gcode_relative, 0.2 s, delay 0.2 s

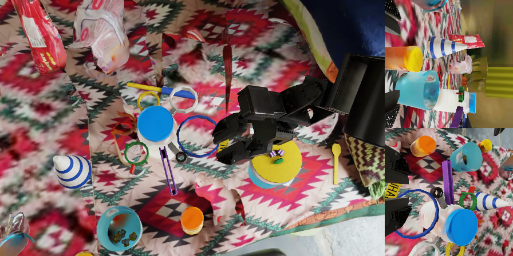R 357 -101 167, 3 65 -76, 100 -5 0, 21. L 156 235 74, 97 -17 -17, -18 -98 -2, 82. Camera 158 6 865, 34 -8 -94, -23 -97 0

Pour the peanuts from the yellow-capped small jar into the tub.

T1 G91 G1 X-0.1 Y-1.3 Z-0.2 A0.0 B0.0 C0.0 S22.1
T2 G91 G1 X-1.3 Y0.2 Z-4.9 A0.0 B-0.1 C0.7 S82.4
